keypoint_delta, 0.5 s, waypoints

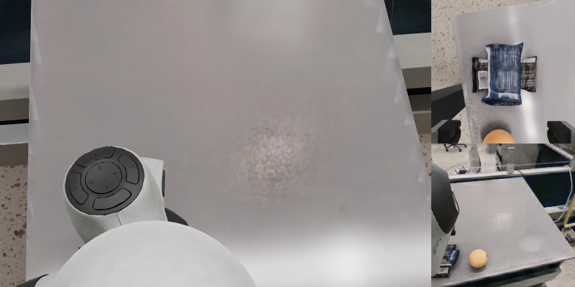R -95 802 198, 0 100 0, 8 0 100, 76. Camera 908, 0 91 41, 100 0 0

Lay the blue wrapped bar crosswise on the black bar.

done
